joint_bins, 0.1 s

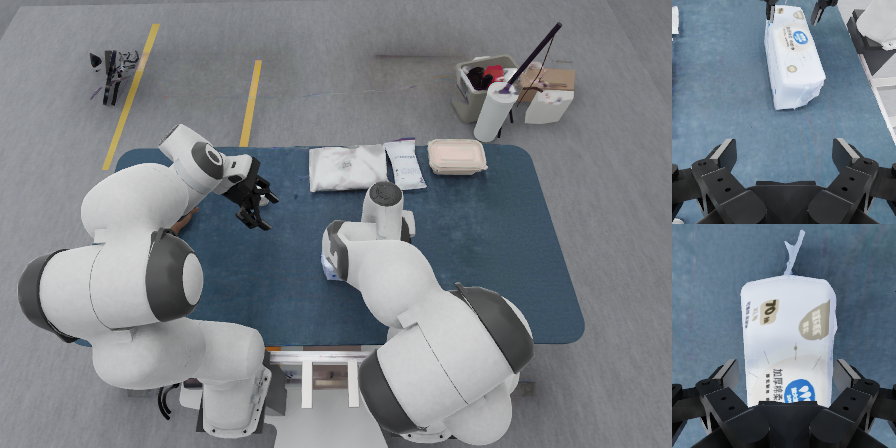R joints -20 -27 51 -166 36 147 40, 324 -120 133, 7 0 -100, -100 -5 -7, 85. L joints -4 -12 9 -146 -37 115 76, 385 163 222, -15 -60 -79, -99 11 11, 85. Camera -161 -32 1160, 48 2 -88, 2 -100 -1

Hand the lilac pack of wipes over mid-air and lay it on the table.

125 132 131 128 127 133 129 255 128 128 128 128 128 128 128 255
